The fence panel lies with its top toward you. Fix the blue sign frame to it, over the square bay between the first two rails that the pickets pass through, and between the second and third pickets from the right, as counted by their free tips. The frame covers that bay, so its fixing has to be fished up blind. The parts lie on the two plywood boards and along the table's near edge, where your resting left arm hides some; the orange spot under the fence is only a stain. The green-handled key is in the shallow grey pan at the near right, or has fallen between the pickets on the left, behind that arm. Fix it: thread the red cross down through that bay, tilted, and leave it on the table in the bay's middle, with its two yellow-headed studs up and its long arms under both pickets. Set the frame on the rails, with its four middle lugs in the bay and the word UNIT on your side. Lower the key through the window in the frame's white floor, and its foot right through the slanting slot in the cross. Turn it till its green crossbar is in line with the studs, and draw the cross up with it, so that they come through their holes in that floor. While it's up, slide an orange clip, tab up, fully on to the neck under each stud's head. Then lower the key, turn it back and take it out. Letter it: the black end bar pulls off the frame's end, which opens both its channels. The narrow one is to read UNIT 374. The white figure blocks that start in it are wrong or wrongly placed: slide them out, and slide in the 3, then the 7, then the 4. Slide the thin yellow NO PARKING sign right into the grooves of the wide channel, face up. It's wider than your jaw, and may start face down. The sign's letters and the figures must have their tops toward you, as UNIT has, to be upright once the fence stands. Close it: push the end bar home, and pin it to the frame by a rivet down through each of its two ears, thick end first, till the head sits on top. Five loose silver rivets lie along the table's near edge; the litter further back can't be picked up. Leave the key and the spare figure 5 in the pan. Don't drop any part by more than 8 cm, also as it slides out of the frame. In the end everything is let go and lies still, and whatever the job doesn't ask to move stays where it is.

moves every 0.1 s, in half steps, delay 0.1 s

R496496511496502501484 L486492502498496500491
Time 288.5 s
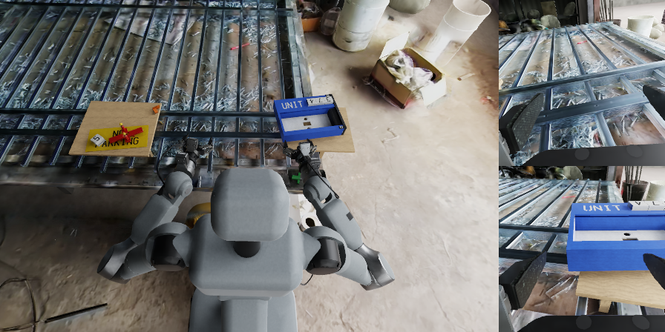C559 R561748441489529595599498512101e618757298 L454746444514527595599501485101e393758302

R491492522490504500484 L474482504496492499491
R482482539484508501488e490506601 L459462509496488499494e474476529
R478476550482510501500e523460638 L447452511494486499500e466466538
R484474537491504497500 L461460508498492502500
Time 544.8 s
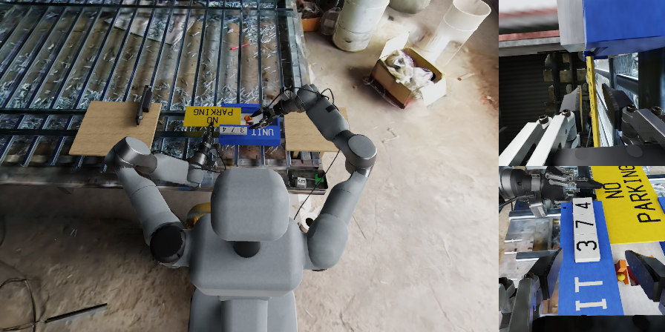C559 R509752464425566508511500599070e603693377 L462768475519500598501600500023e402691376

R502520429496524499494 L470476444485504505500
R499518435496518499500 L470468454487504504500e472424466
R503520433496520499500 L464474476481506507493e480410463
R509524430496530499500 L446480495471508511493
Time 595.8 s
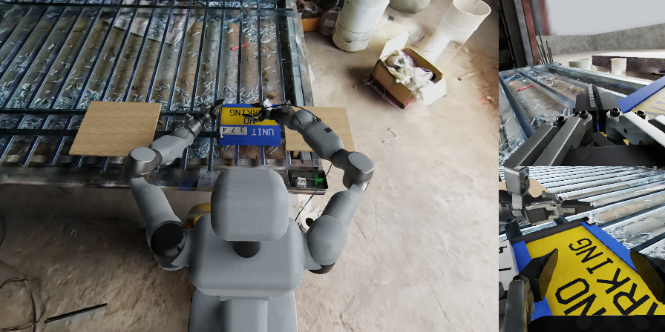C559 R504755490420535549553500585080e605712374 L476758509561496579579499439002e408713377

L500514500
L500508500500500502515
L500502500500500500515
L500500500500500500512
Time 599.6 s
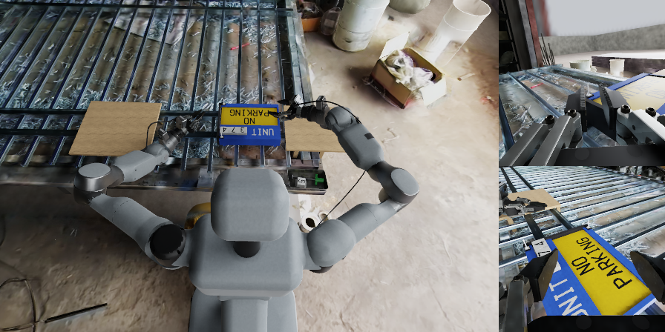C559 R533730471420535549553500585080e629702351 L454748480561496579579499439016e380700352

hold
hold
hold
hold
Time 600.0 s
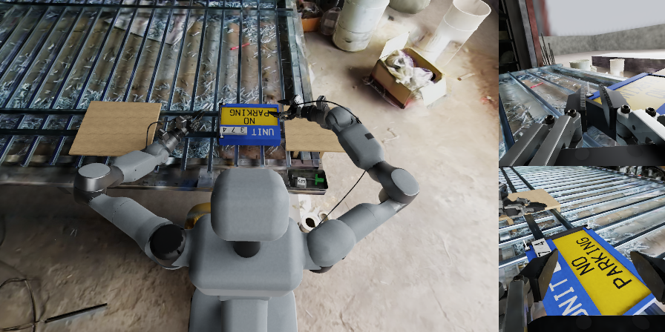C559 R534730471420535549553500585080e630702351 L453749480561496579579499439016e379700352

hold
hold
hold
hold
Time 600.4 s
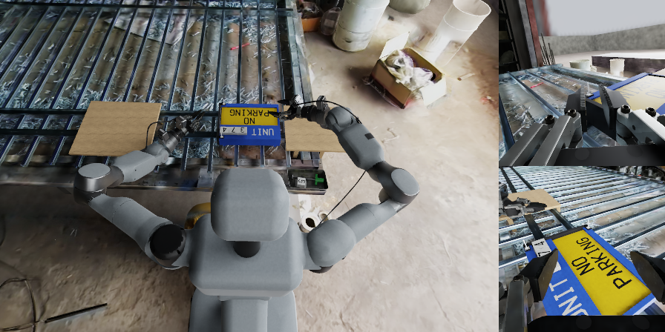C559 R534730471420535549553500585080e630702351 L453749480561496579579499439016e379700352

hold
hold
hold
hold
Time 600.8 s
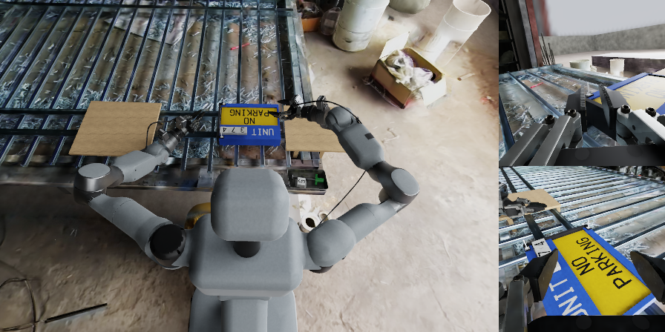C559 R534730471420535549553500585080e630702351 L453749480561496579579499439016e379700352

done
